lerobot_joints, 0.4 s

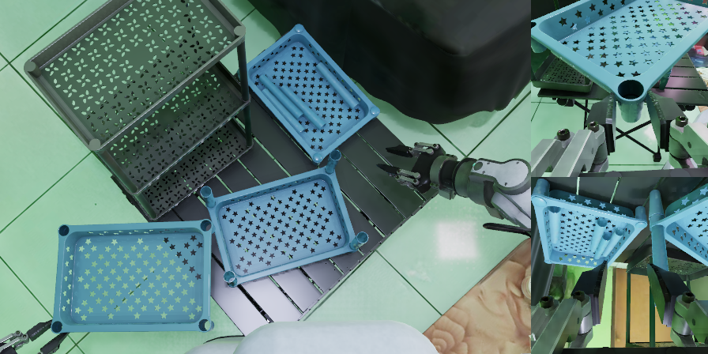R joints -32 16 -35 105 -133 13 21, 424 -188 166, 38 62 -68, -86 52 -1, 36. L joints 139 -52 -70 -90 -53 -32 76, 108 399 231, 61 -69 -38, -71 -69 11, 24. Camera 103 47 1340, 24 0 -97, -1 -100 0
{"right_j1.pos": -31.8, "right_j2.pos": 15.9, "right_j3.pos": -35.5, "right_j4.pos": 105.4, "right_j5.pos": -133.0, "right_j6.pos": 13.1, "right_j7.pos": 20.5, "right_grip.pos": 36, "left_j1.pos": 138.7, "left_j2.pos": -52.0, "left_j3.pos": -70.2, "left_j4.pos": -90.0, "left_j5.pos": -52.8, "left_j6.pos": -32.2, "left_j7.pos": 75.7, "left_grip.pos": 24}

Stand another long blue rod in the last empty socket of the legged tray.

{"right_j1.pos": -30.9, "right_j2.pos": 15.1, "right_j3.pos": -35.0, "right_j4.pos": 104.5, "right_j5.pos": -133.1, "right_j6.pos": 12.7, "right_j7.pos": 22.9, "right_grip.pos": 38, "left_j1.pos": 138.8, "left_j2.pos": -51.9, "left_j3.pos": -70.1, "left_j4.pos": -90.0, "left_j5.pos": -52.9, "left_j6.pos": -32.2, "left_j7.pos": 75.6, "left_grip.pos": 0}
